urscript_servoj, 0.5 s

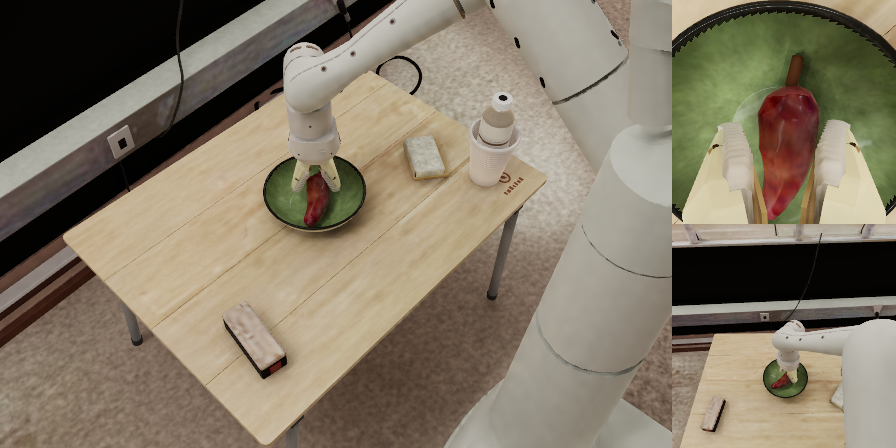R joints 3 49 39 83 -33 60 -83, 580 -36 42, 0 0 -100, -72 -69 0, 63. Camera -55 588 1027, 43 -46 -78, -73 -68 0
servoj([0.0442, 0.8613, 0.6857, 1.4496, -0.5743, 1.0541, -1.4465])
rq_move(145)

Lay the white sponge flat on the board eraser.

servoj([0.0103, 0.7737, 0.7038, 1.4520, -0.5117, 1.1221, -1.5138])
rq_move(87)
